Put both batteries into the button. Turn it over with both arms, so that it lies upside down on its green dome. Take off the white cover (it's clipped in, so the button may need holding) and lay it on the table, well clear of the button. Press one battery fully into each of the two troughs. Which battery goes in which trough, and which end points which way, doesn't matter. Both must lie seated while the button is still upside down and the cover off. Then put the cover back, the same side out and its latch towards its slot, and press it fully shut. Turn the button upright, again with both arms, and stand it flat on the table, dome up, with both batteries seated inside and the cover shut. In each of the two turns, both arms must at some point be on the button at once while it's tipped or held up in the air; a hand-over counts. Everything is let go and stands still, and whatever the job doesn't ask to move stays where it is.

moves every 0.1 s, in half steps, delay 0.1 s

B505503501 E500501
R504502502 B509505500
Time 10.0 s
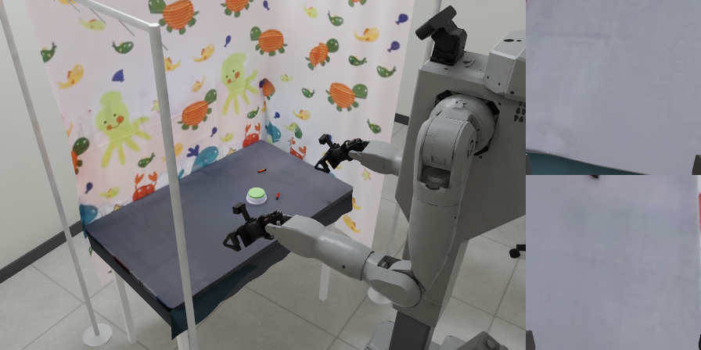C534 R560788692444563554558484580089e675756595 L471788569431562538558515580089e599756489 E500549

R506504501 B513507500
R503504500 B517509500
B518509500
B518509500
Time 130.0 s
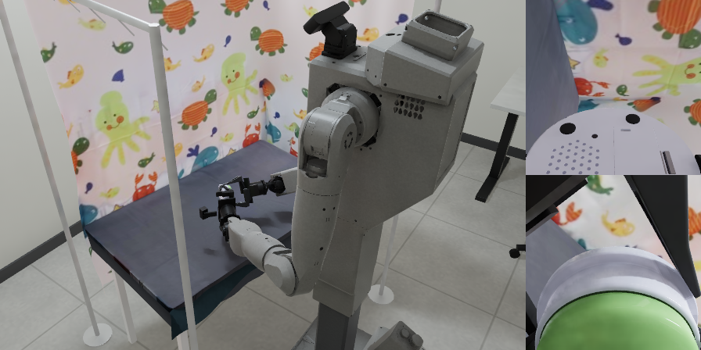C534 R460791636406498466482418554078e609750634 L458790636477500597500400500088e525755496 E500549

hold
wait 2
R500498500500500500514
R500498500500500500505
hold
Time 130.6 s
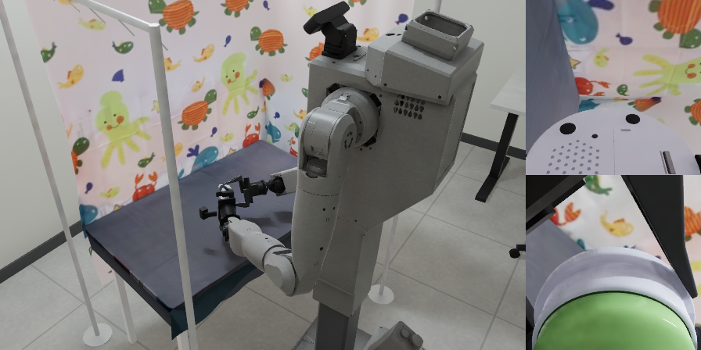C534 R460791636406498466482418554084e609750634 L458791636477501597500400501088e525755496 E500549

hold
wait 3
R500500500
R500500497
hold
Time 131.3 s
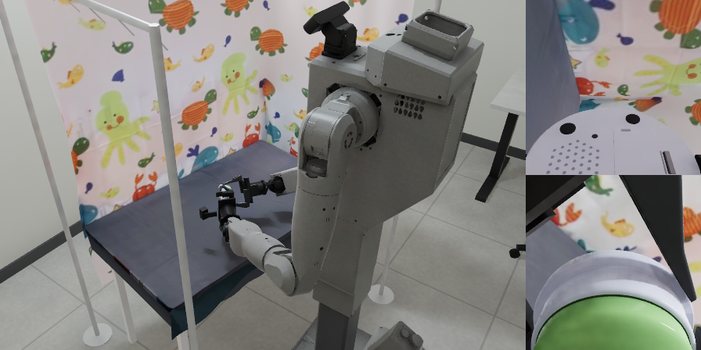C534 R460791636406498466482418554083e609750634 L458791636477501597500400501088e525755496 E500549

hold
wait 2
R500500500500500500495
R500500500500500500495
R498498501500500500492
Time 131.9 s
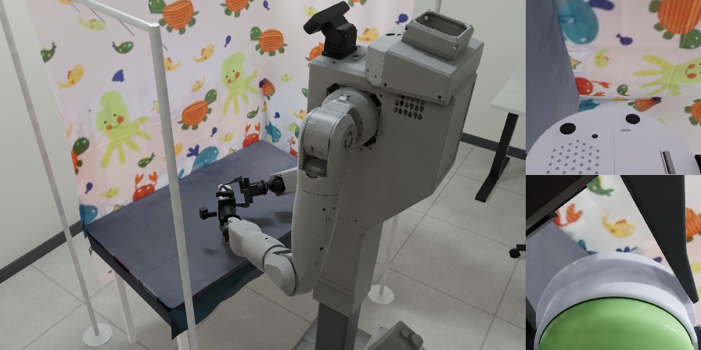C534 R460791635406498465482418554080e609750634 L458791636477500597500400500088e525755496 E500549

R500500500500500500492
R500500500500500500495
R500500500500500500495
R500500500500500500506
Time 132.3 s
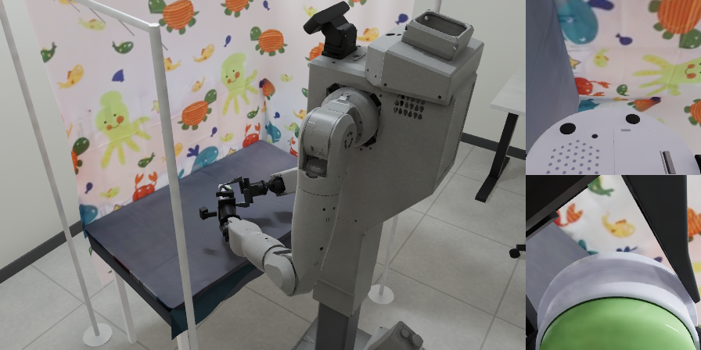C534 R460791635406498466482418554079e609750634 L458791636477500597500400500088e525755496 E500549

hold
hold
hold
L500500500500500500514
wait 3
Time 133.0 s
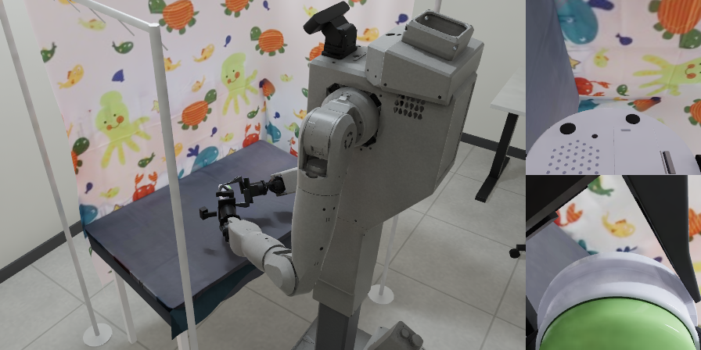C534 R460791635406498466482418554079e610750634 L458791636477500597500400500089e526755495 E500549

hold
L510500473
L520500446
L529502427
R500506503 L528508419
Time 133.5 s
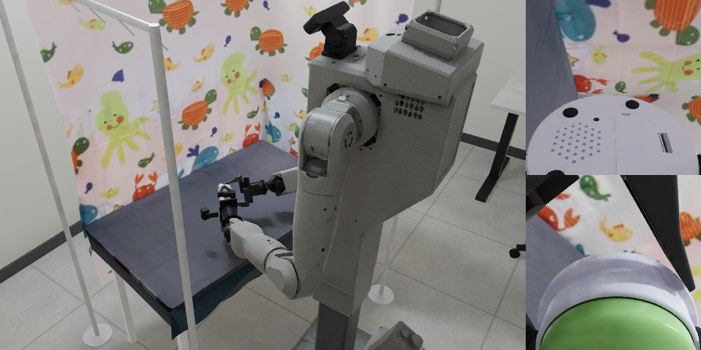C534 R460790635406498466482418554079e610750634 L461789629477500597500400500090e528754489 E500549

L527508421
Re500494517 L517502448
R498506501503500490500e505490524 L517504448e526490461
R497510507508498480500 L520502439e532486452
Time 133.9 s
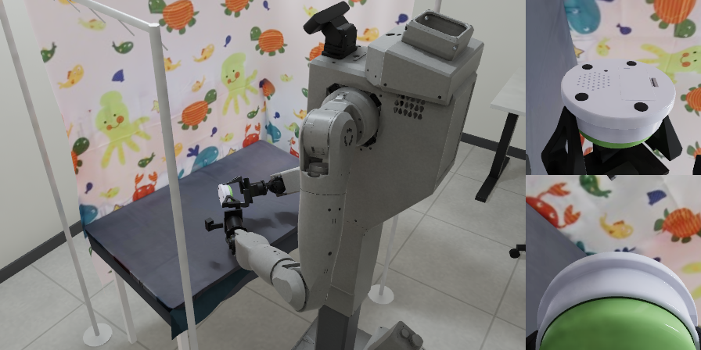C534 R460793633407502464478418553079e610749635 L466791617478501597499400501090e532751477 E500549

R493502515509502479500 L525498428
R491490511507502490500 L524508448
R490502507507500483500 L523510449
R490520507510500469500 L520504442
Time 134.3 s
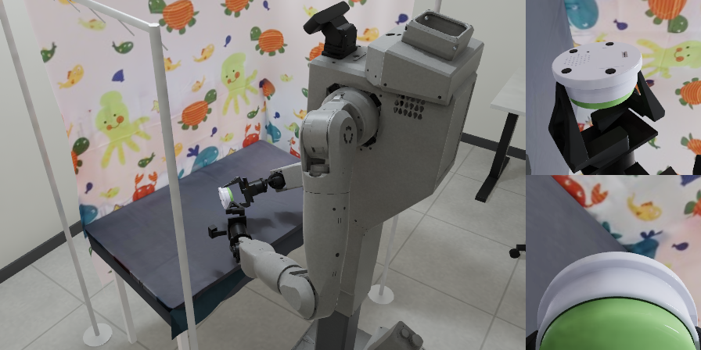C534 R460794635407516466468419549079e611748639 L470790607478500597500400500090e536749469 E500549

R486518508513500466500 L511500457
R485512510514500468500 L505502479
R485514510514500465500 L502502496
R486514508514500465500
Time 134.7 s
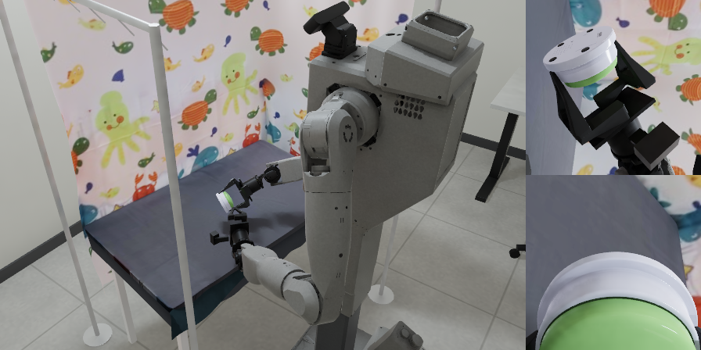C534 R459802637417546469444428541079e608746643 L472790601478500598500400500090e538746464 E500549

R486516505513500466500
R486516505514500468500
R486518508514500468500
R484518502513500466500
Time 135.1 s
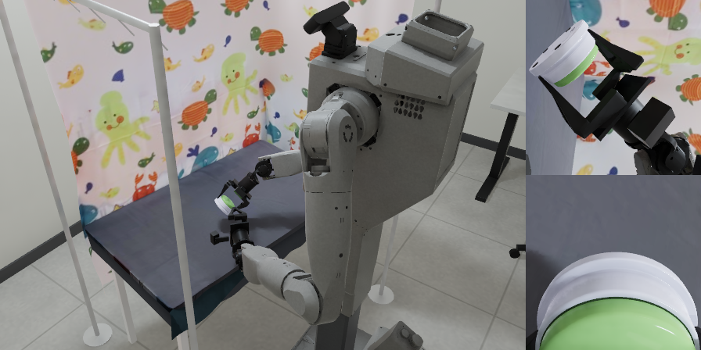C534 R459807639430567473429440535079e602745646 L472790601478500598500400500090e538746464 E500549

R484518502514502465500
R483518504514502465500
R485518503513500466500
R483518504513500466500
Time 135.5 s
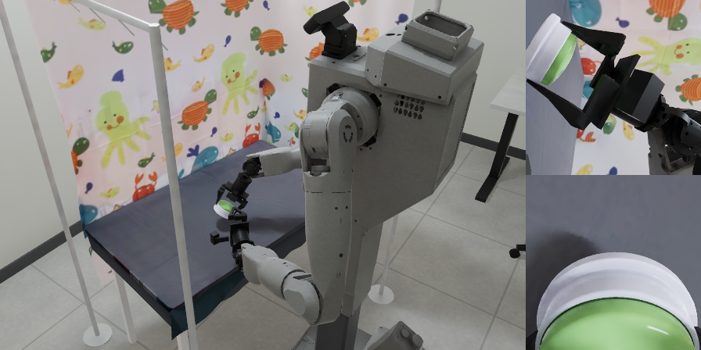C534 R459814639454587482413461530078e590743647 L472790601478500597500400500090e538746464 E500549

R483518504516500467500
R484518502516500467500
R486518500513500466500
R484518502512500469500
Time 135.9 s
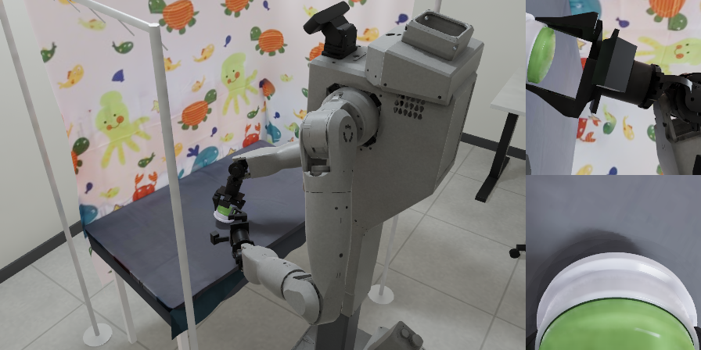C534 R459819640476597490406479527078e578742647 L472790601478500597500400500090e538746464 E500549

R484508502509500481500
R487506499509502479500
R496510498511500470500
R492508503509500479500
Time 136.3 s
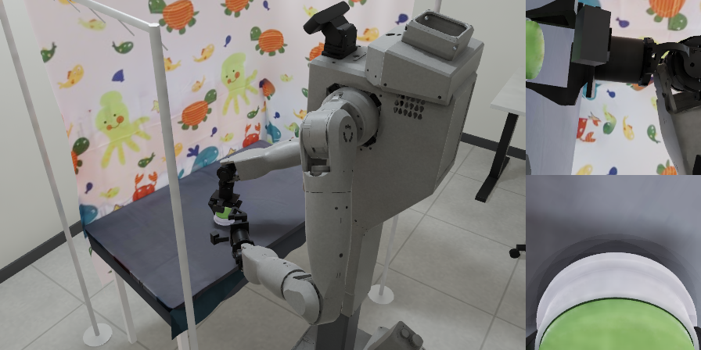C534 R460824641500600498403500526078e566739645 L472790601478500597500400500090e538746464 E500549

R482498498
R492506499
R500514500
R503514505
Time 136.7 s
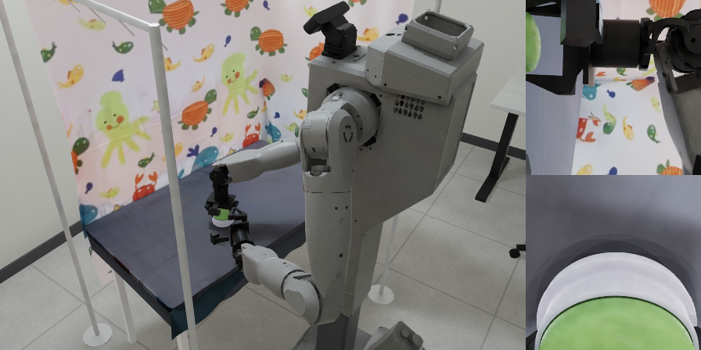C534 R456823639501600499403501525078e560737643 L472790601478500597500400500090e538746464 E500549

R501510502
R500506500
R500504500
R500504500
R500504500
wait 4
R500502500500500500514
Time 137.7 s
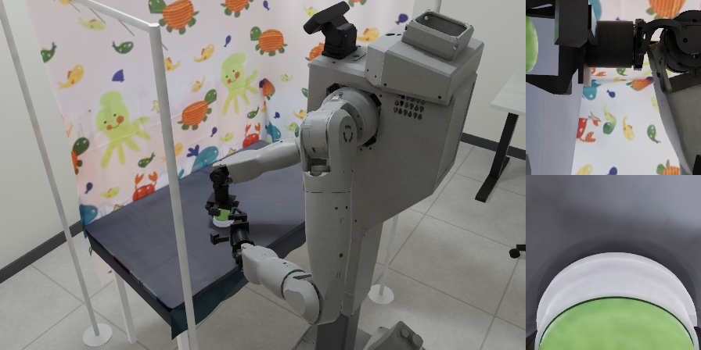C534 R457824641501600500403501526078e560737643 L472790601478500597500400500090e538746464 E500549

R500502500500500500512
R503502500500500500508
R500498497
hold
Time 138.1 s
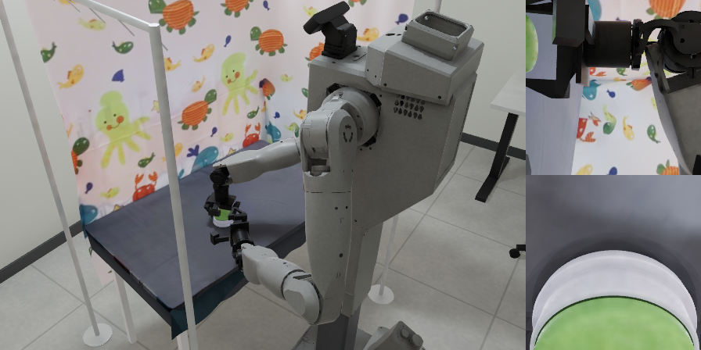C534 R457825641501600500404501526089e560737643 L472790601478500597500400500090e538746464 E500549

hold
R501470502
R501444502
R503410510
R507392524
R510400535
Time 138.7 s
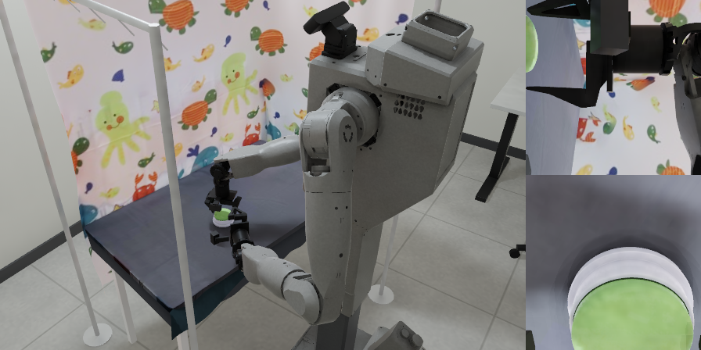C534 R459814638503600498403503525089e563736647 L472790601478500597500400500090e538746464 E500549

R508418539
R506458523
R503486510
hold
